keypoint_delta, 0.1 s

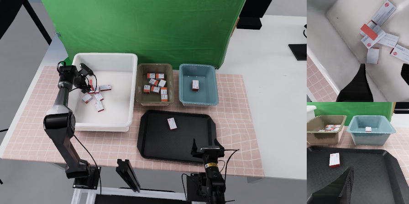R 260 890 298, 1 31 95, 100 -1 0, 100. L -386 866 608, -5 95 29, 75 23 -62, 62. Camera 1029, 1 86 51, 100 -1 0

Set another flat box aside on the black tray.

R500500500500500500500500500 L499509500495501495503505491
